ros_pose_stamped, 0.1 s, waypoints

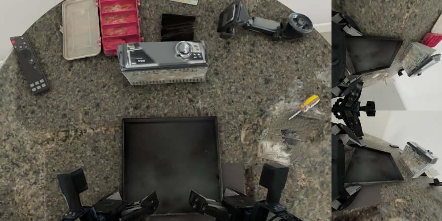R 248 -81 42, 53 61 -58, 10 -73 -67, 107. L 249 54 47, 53 -62 -58, -12 -73 67, 107. Camera 150 6 910, 31 -1 -95, -4 -100 0
right_pose: {position: {x: 0.2479, y: -0.0810, z: 0.0424}, orientation: {x: -0.888, y: 0.057, z: -0.278, w: 0.362}}
right_gripper: {position: 0.1066}
left_pose: {position: {x: 0.2489, y: 0.0542, z: 0.0470}, orientation: {x: 0.888, y: 0.047, z: 0.281, w: 0.362}}
left_gripper: {position: 0.1066}

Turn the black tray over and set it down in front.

right_pose: {position: {x: 0.2444, y: -0.0697, z: 0.0407}, orientation: {x: -0.885, y: 0.057, z: -0.272, w: 0.372}}
left_pose: {position: {x: 0.2453, y: 0.0481, z: 0.0421}, orientation: {x: 0.887, y: 0.047, z: 0.273, w: 0.368}}
